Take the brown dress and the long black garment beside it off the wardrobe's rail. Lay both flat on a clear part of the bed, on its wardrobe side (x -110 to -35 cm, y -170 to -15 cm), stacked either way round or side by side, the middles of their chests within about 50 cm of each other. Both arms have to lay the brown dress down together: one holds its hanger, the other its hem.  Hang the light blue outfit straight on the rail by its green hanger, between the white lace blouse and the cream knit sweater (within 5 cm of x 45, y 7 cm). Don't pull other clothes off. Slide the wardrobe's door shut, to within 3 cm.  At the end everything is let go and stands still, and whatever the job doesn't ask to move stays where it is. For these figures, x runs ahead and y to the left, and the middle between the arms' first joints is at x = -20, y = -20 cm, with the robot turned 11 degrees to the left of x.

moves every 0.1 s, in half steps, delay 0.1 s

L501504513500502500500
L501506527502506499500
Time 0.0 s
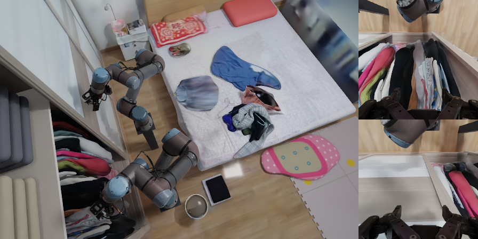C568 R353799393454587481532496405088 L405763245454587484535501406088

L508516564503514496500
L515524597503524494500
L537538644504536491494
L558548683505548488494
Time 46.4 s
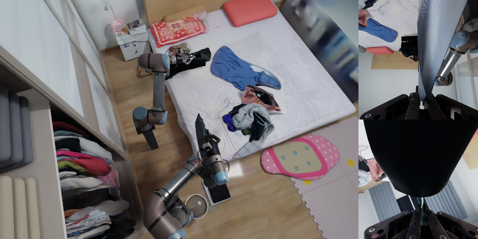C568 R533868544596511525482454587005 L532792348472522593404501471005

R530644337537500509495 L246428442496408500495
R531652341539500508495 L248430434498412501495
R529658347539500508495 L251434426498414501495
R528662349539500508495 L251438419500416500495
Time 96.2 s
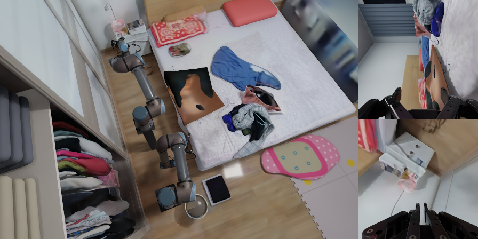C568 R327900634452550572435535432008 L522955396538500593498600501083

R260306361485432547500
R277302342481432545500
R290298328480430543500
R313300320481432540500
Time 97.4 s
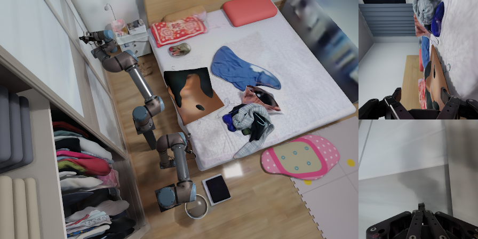C568 R272844583404527511489501401000 L522955396538500593498600501083

R488472475497492504500
R493482488
R496488493
R498492497
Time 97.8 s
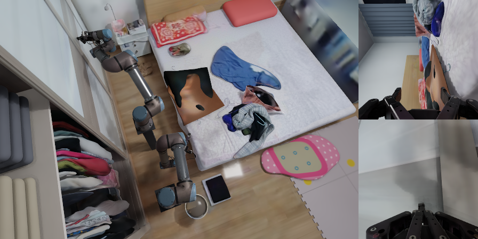C568 R270840579403525506494499400000 L522955396538500593498600501083

R499494498
R500494500
hold
hold
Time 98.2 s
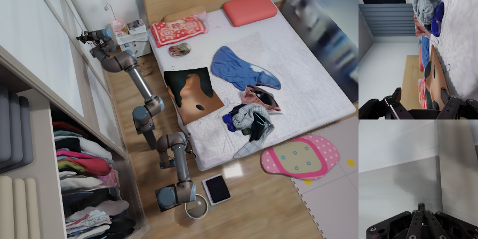C568 R270839578403525506494499400000 L522955396538500593498600501083

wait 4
R497502499
R497502499
R495502498
R494502497
R492502498
R491502496
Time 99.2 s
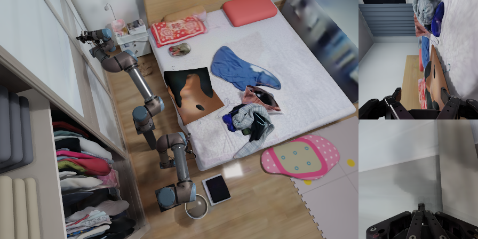C568 R269839578403525506494499400000 L522955396538500593498600501083

R491502496
R491504496
R492504498
R492504498
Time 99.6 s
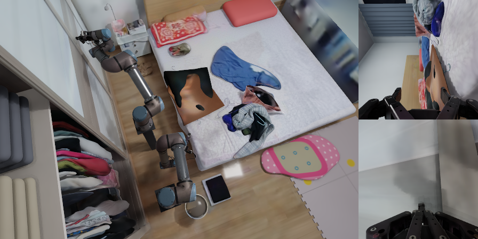C568 R268838578403525506494499400000 L522955396538500593498600501083

R492504498
R492506498
R492504498
R492504498
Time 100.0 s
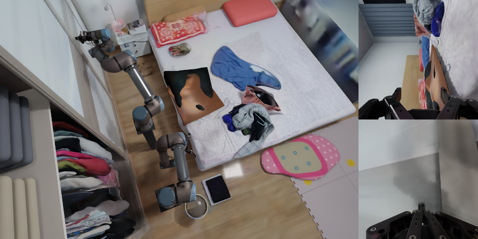C568 R267838577403525506494499400000 L522955396538500593498600501083

R493504499
R493504499
R495504498
R494506497
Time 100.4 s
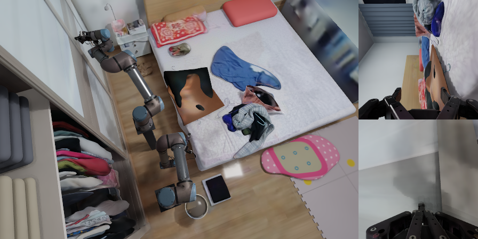C568 R266838577403525506494499400000 L522955396538500593498600501083

R494506497
R494506497
R492506498
R493506499
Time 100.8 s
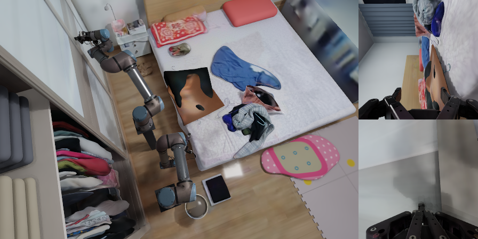C568 R265838577403525506494499400000 L522955396538500593498600501083

R493504499
R493504499
R494504497
R494506497
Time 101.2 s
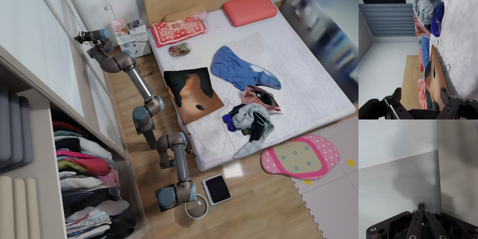C568 R265838576403525506494499400000 L522955396538500593498600501083

R494506497
R500500500
hold
R502500499
R504500500
R506500499
R507500501
R507500501
R505500502
R518502495
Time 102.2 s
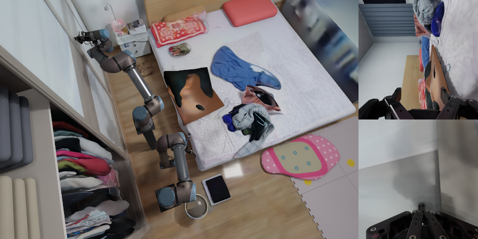C568 R265838576403525506494499400000 L522955396538500593498600501083

R531504485
R534504474
R532504466
R525502463
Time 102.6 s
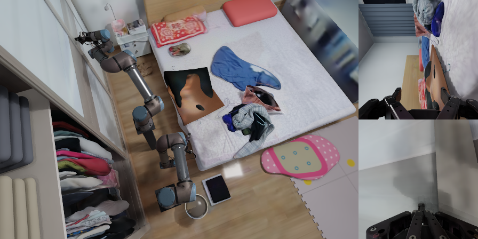C568 R268839574403525506494499400000 L522955396538500593498600501083

R520502466
R516500468
R513498470
R513494470
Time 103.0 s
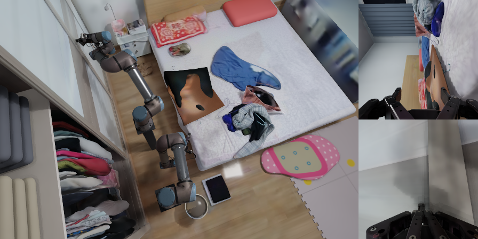C568 R270839570403525506494499400000 L522955396538500593498600501083

R513492470
R512490464
R512488459
R511484455501498502500
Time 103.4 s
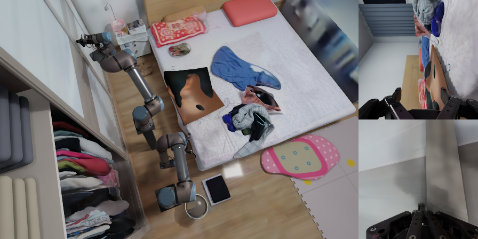C568 R272838568403525506493499400000 L522955396538500593498600501083

R513484454
R514482451
R515482448501496502500
R515482448
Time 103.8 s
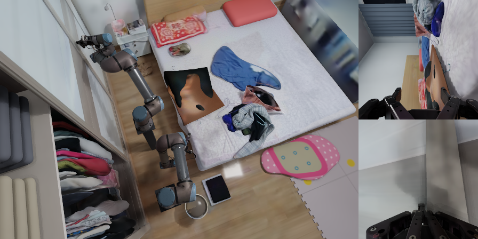C568 R274836562403524506494499400000 L522955396538500593498600501083

R515482448
R516482447
R516482447
R516482447
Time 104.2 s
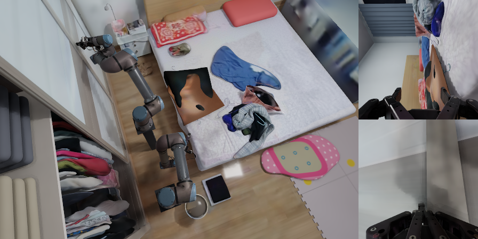C568 R276834557403524505494499400000 L522955396538500593498600501083

R516482447500496500500
R516482447
R516482447
R516480447
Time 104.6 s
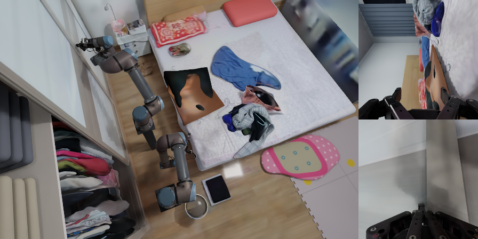C568 R278832551403524504495499400000 L522955396538500593498600501083

R518480446
R517480445
R519480444
R520480441
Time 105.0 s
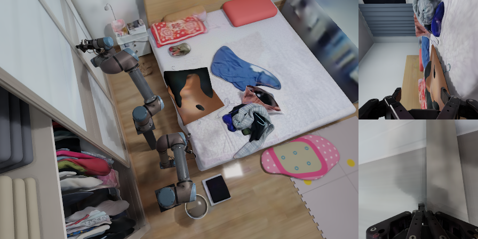C568 R280830545403524504496499400000 L522955396538500593498600501083

R519480439500496500500
R521480438
R520478436
R521478435
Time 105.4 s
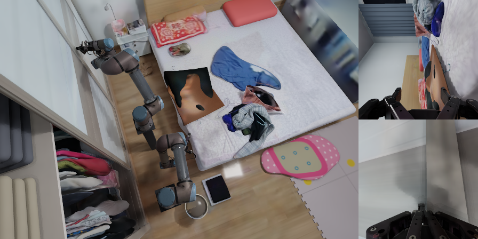C568 R282828539403524503496499400000 L522955396538500593498600501083

R523478435
R524476432
R525476429500496500500
R525476426
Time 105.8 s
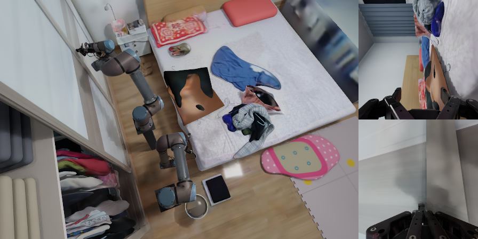C568 R285825532403524503497499400000 L522955396538500593498600501083

R525476426
R526474424500496500500
R527474421500494500500
R528474418501494502500
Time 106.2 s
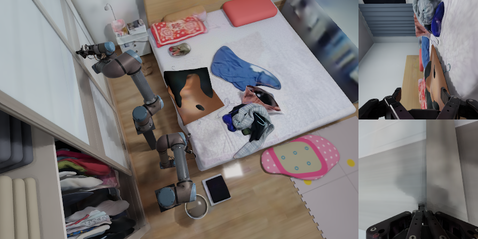C568 R288822523403525502498499400000 L522955396538500593498600501083

R530474415501492502500
R531472412501492502500
R532472409501490502500
R533470406499490503500
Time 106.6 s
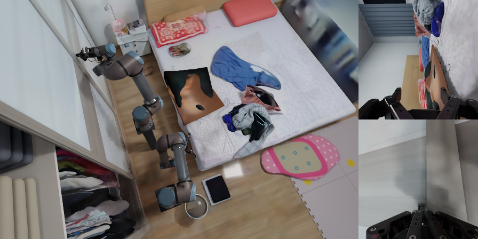C568 R292819513403524499501500400000 L522955396538500593498600501083

R533470404499490503500
R534470401498490501500
R535470398498490501500
R537468394500490500500
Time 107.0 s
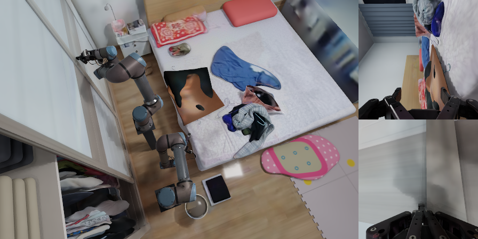C568 R295816503403523496504499400000 L522955396538500593498600501083

R538468392500490500500
R540468391501490502500
R539468389501488502500
R540468386499488503500
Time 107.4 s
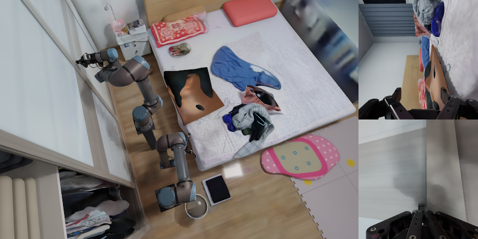C568 R300811489403523492508500400000 L522955396538500593498600501083

R541466385499488503500
R542466383498488501500
R542466383498488501500
R543466384500488500500
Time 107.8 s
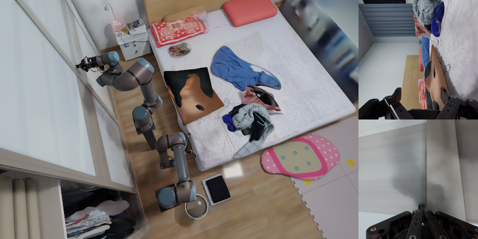C568 R304807477403522488512500401000 L522955396538500593498600501083

R543466384500490500500
R543468384501490502500
R543468384499490503500
R545470383499488503500
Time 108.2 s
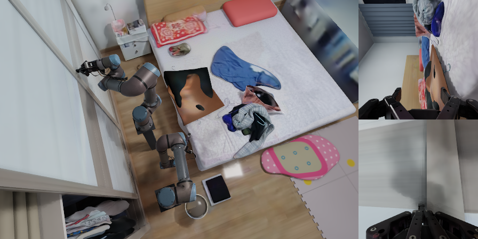C568 R310802462404522483517500401000 L522955396538500593498600501083

R545470383498488501500
R545476383498486501500
R543484384498484501500
R543490384499482503500
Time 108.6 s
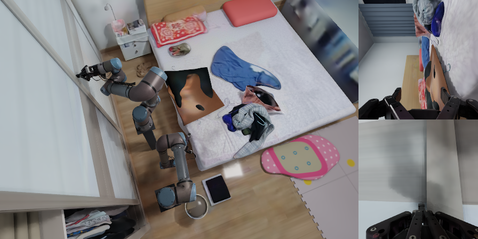C568 R315799448405521478522500402000 L522955396538500593498600501083

R543494384499480503500
R542494383499480503500
R542496383499480503500
R542496383499480503500
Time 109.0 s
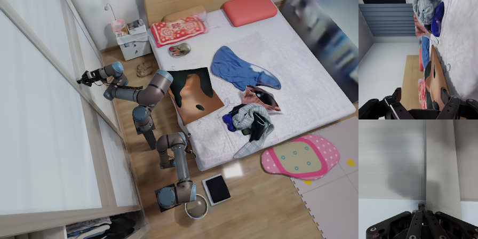C568 R320797434406519471530500404000 L522955396538500593498600501083

R542496383499480503500
R542496387498480501500
R542496390498480501500
R539498401498482501500
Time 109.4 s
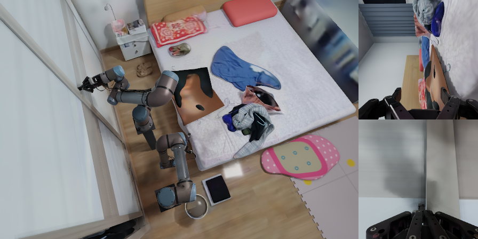C568 R325796420409518463537500407000 L522955396538500593498600501083

R535498410498484501500
R527500425500488500500
R522502442500490500500
R516502459
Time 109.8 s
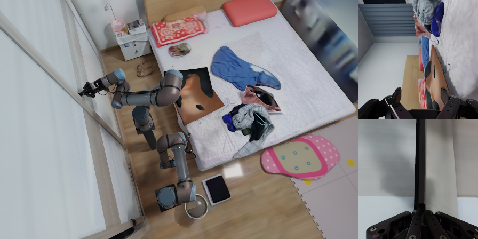C568 R328796411411518458543500410000 L522955396538500593498600501083

R510504476
R507504487
R503504494
R501504497
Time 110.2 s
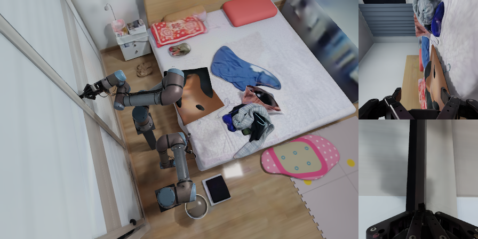C568 R330796407412517456545500411000 L522955396538500593498600501083

R502504499
R502504499
R502504499
R507504505
R514504513
R532504533
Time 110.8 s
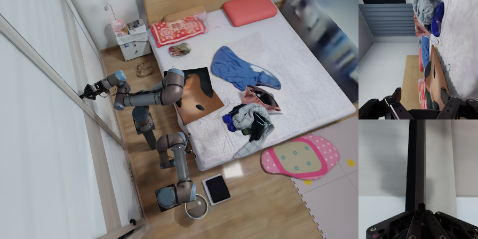C568 R330796407412518456545500411000 L522955396538500593498600501083

R549502551
R564504565
R573502574
R566500564
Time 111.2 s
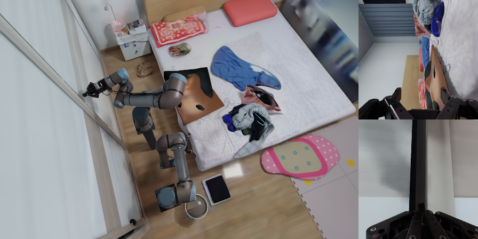C568 R335797412412518456545500411000 L522955396538500593498600501083

R555498554
R538498536
R522498522
R511498512
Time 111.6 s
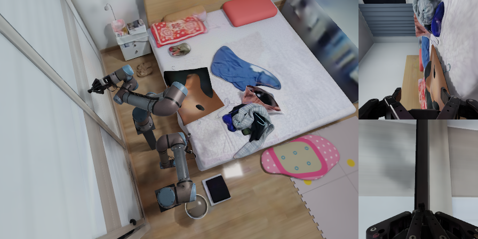C568 R342797419412518456545500411000 L522955396538500593498600501083

R506498506
R502498503
hold
hold
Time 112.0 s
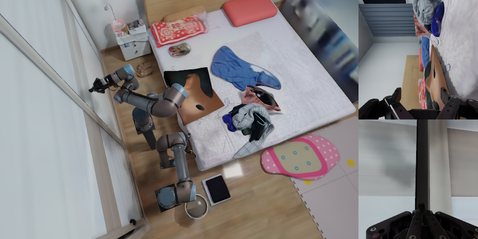C568 R343796420412518456545500411000 L522955396538500593498600501083

hold
hold
hold
R500500500500500500540
R500500500500500500540
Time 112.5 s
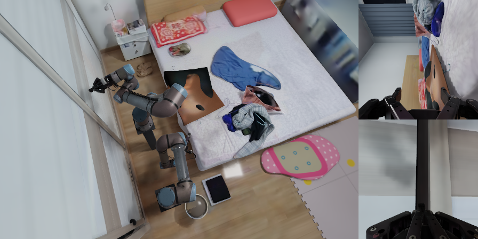C568 R343796420412518456545500411000 L522955396538500593498600501083

R500500500500500500540
R500500500500500500540
R500500500500500500540
R500500500500500500540
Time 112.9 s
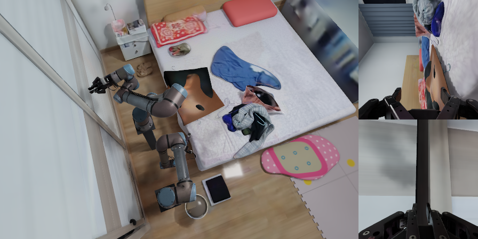C568 R343796420412518456545500411030 L522955396538500593498600501083

R500500500500500500540
R500500500500500500540
R500500500500500500540
R500500500500500500533
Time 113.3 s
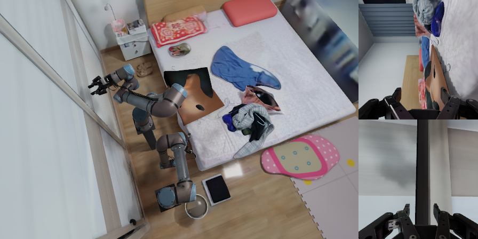C568 R343796420412518456545500411062 L522955396538500593498600501083

R500500500500500500518
R500500500500500500508
R500500500500500500506
hold
